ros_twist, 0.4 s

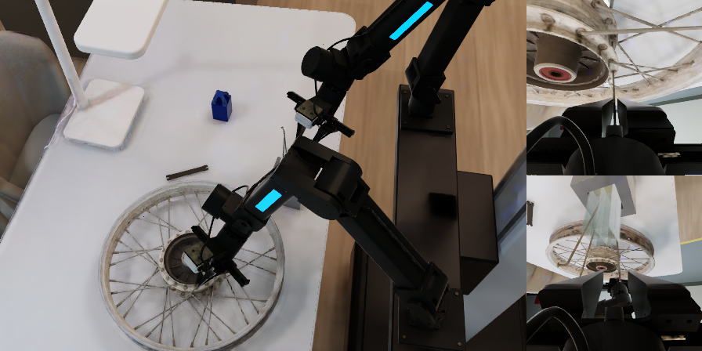R 260 -105 225, 37 55 -74, -86 50 -6, 26. L 440 213 118, 47 57 -67, -76 65 2, 1. Camera 246 607 1218, 8 -52 -85, -99 -15 0

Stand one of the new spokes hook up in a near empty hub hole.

right_twist: {linear: {x: 0.018, y: 0.032, z: -0.040}, angular: {x: 0.00, y: 0.00, z: 0.00}}
right_gripper: {position: 0.026}
left_twist: {linear: {x: 0.002, y: -0.001, z: 0.004}, angular: {x: 0.00, y: -0.01, z: 0.00}}
left_gripper: {position: 0.026}
